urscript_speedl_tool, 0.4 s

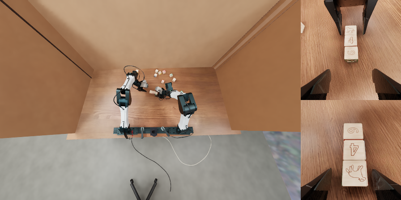R 79 886 371, -70 68 21, 30 0 96, 61. L -36 831 404, 73 66 -17, -28 6 -96, 61. Camera 906, 1 95 32, 100 -1 0

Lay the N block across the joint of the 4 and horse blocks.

speedl(in_tool([0.001, -0.001, 0.001, 0.00, 0.00, 0.00]), a=5) # right
rq_move(86) # right
speedl(in_tool([-0.066, 0.009, -0.097, 0.06, -0.36, -0.02]), a=5) # left
rq_move(86) # left
